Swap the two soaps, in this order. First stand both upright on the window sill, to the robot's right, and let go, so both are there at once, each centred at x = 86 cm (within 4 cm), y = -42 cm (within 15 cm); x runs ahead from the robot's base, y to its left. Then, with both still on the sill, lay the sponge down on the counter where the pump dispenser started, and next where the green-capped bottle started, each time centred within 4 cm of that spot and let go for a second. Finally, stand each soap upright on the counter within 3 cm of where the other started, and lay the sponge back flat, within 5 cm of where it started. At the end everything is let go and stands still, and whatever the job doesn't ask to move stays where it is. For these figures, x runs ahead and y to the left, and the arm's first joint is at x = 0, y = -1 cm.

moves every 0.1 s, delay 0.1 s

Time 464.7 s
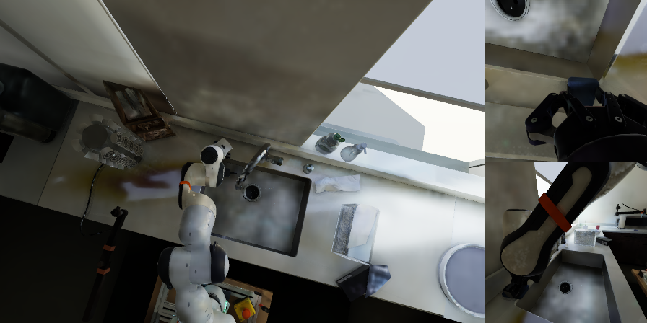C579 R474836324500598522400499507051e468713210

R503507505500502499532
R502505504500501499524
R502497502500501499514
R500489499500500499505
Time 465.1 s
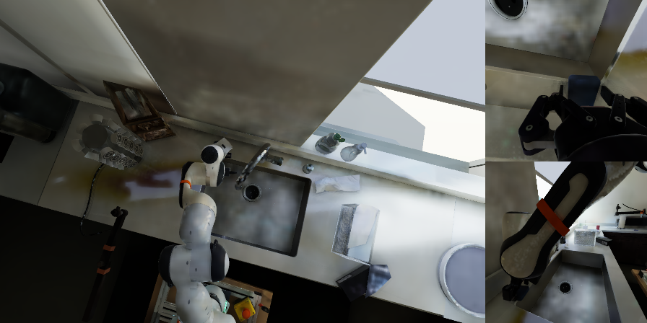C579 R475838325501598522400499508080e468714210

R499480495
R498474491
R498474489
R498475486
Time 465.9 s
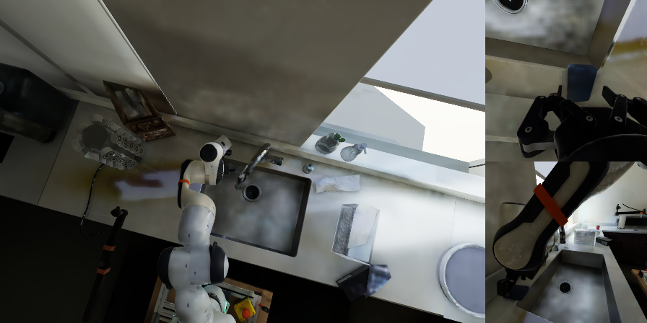C579 R474831328501597525400499509082e467712209

R499493482497500499500
R500493483
R500494487
R501496491
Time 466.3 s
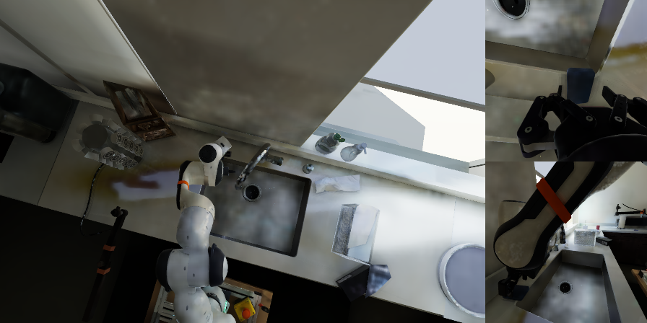C579 R474830324501597523400499509082e467710207

R501499496
R501502500
R501503502
R501503504
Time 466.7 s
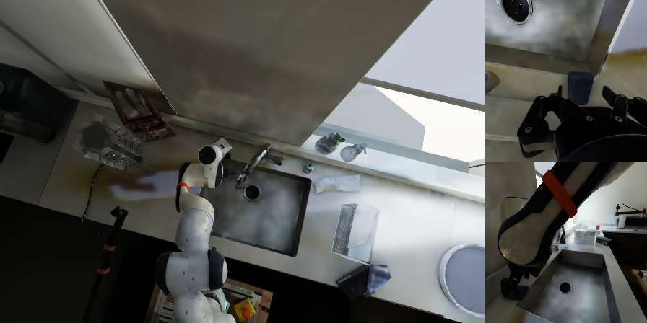C579 R474829322502598522400500509082e467708206

R500502504
R500502504
R500502504
R500502504
R500502504
R500502504
R500507505
R500513505501499500500
R500519506
R499523507501498500500
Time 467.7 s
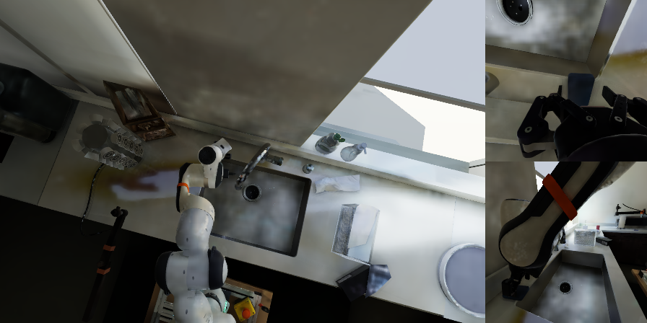C579 R474831322502598521400500509082e467710207

R499521507
R498517508
R498510508
R498504508
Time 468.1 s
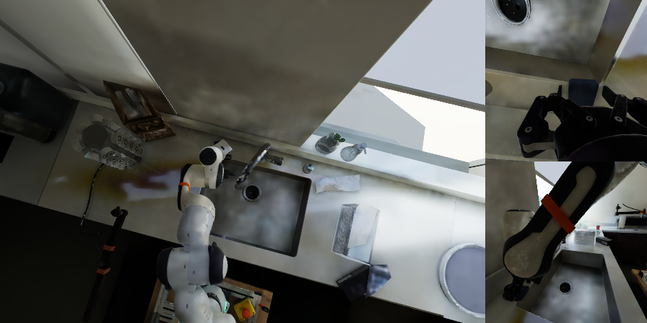C579 R474837322502598521400501509082e467712209

R498500507
R498499506
R498499505
R498500504
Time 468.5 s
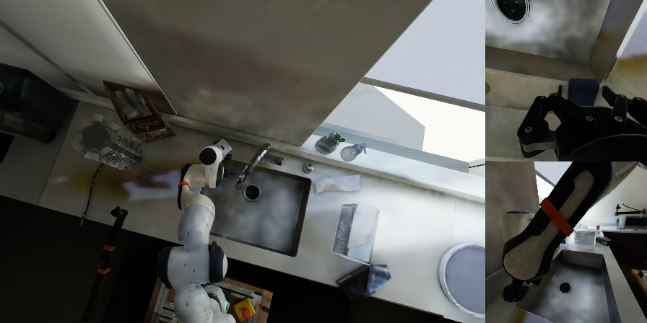C579 R474837323502598521400501508082e467713210

R499500504501498501460
R500501503501498501460
R501501502500499501460
R502501501500500500460
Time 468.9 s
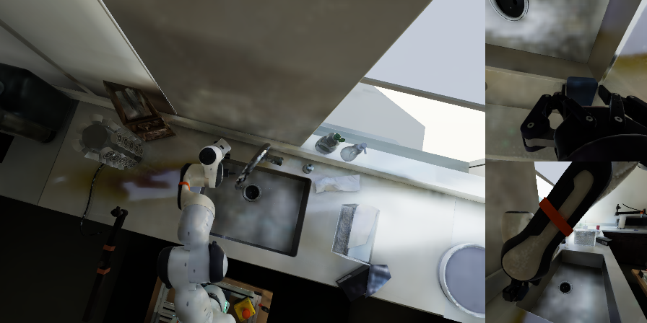C579 R474837324502598522400500507060e467713210

R501500500500500500460
R500501500500500500460
R499496498500500500460
R499491497500500500460
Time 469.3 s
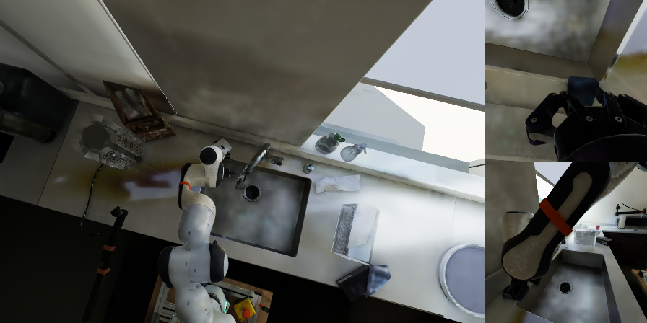C579 R474837324502597522400500507051e467713210

R499482494
R498473492
R498471490
R497471487
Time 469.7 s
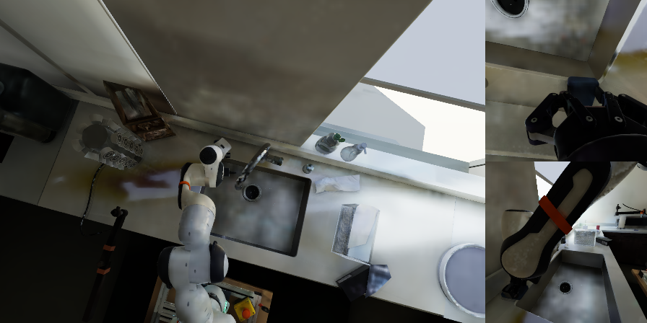C579 R474835325502597524400500507051e467713209

R498478484
R498485482
R498490482497500500490
R498493482497500500490
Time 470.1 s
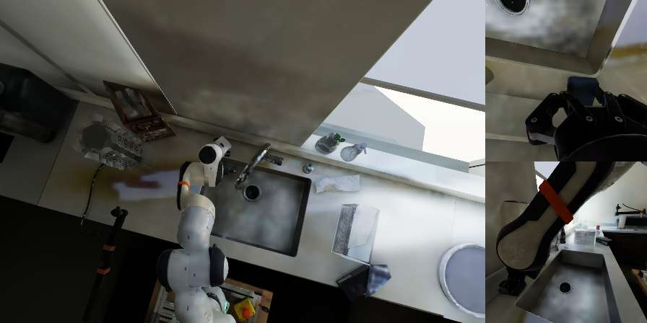C579 R474830326501597525400500507051e467710208

R498493483497500500490
R498493485
R498493489
R498495493
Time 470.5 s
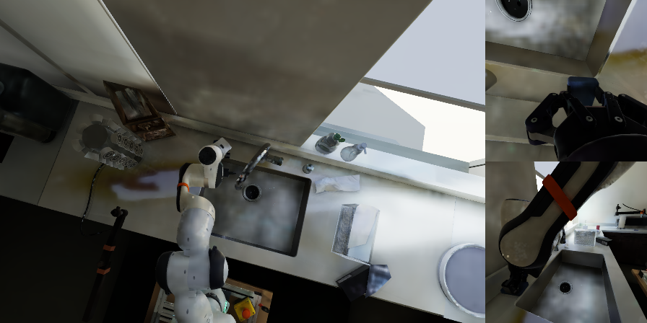C579 R474829323501597523400499507051e467709206

R499499497
hold
R502503503
R502503504
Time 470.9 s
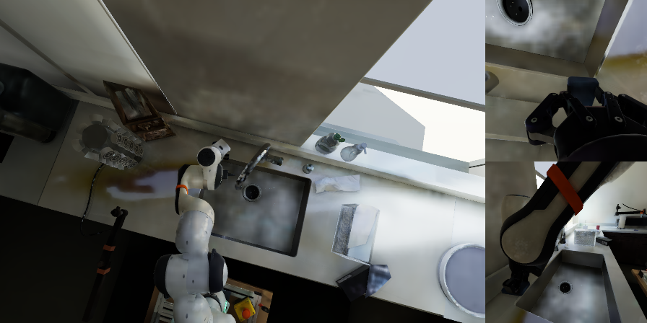C579 R473828320501598522400499506051e467707205

R502502504
R502502505
R501502505
R501502505
R500502505
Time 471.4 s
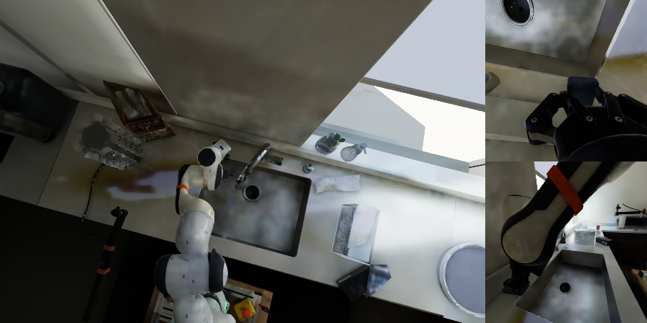C579 R473828320501598522400500506051e467707205

R500502505
R496502499501499500490
R493501492501498500490
R485500476502495500490
R477498459503492500490
R467496436504488501490
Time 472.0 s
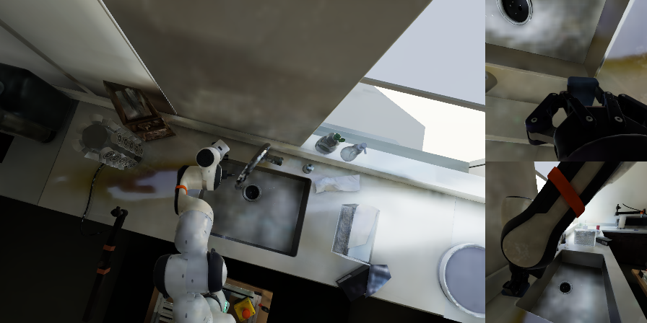C579 R471830319501597523400500504051e466705203

R459490418504485501490
R459486403505484502490
R462483395505485501490
R478482393504488501490
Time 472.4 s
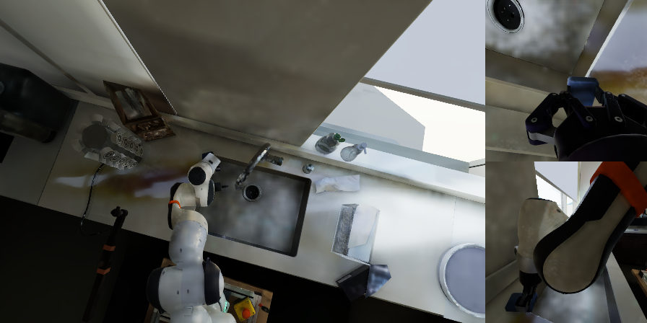C579 R458831300497596527401499490051e465697194

R492483393504492501490
R517483402503498501490
R536485411502504501490
R560486425501511501490
